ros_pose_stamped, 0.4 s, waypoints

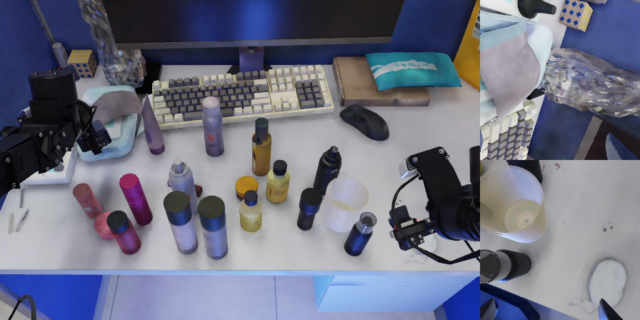R 328 -265 145, 50 21 -84, 38 -93 -1, 71. L 553 333 161, 85 18 -49, 42 31 85, 87. Camera 5 -2 710, 60 3 -80, 4 -100 -1
right_pose: {position: {x: 0.3278, y: -0.2650, z: 0.1449}, orientation: {x: -0.942, y: -0.184, z: -0.276, w: 0.060}}
right_gripper: {position: 0.0715}
left_pose: {position: {x: 0.5528, y: 0.3328, z: 0.1612}, orientation: {x: 0.464, y: 0.726, z: 0.357, w: 0.360}}
left_gripper: {position: 0.0872}

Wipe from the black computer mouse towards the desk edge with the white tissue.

right_pose: {position: {x: 0.3243, y: -0.3392, z: 0.0793}, orientation: {x: -0.973, y: -0.045, z: -0.224, w: 0.008}}
right_gripper: {position: 0.0717}
left_pose: {position: {x: 0.5528, y: 0.3327, z: 0.1613}, orientation: {x: 0.464, y: 0.726, z: 0.357, w: 0.360}}
left_gripper: {position: 0.0877}
